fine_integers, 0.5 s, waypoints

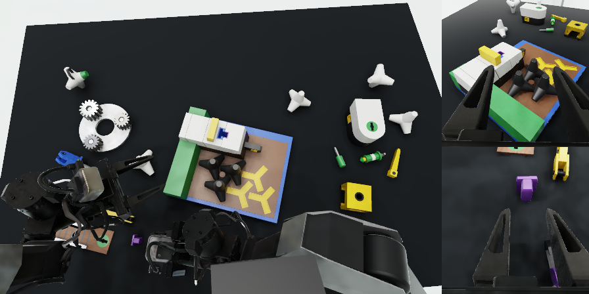R 218 190 44, 17 85 -50, 98 -19 1, 30. L 346 162 178, 37 -92 -10, -93 -37 -3, 53. Camera 230 41 677, 30 -2 -95, -7 -100 0
21775,19026,4437,-17572,-14525,-10228,3048,34591,16179,17846,15596,-10870,14424,5271

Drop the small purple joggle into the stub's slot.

22661,22610,2797,-17570,-14492,-10287,2952,34589,16180,17849,15616,-10851,14401,5336
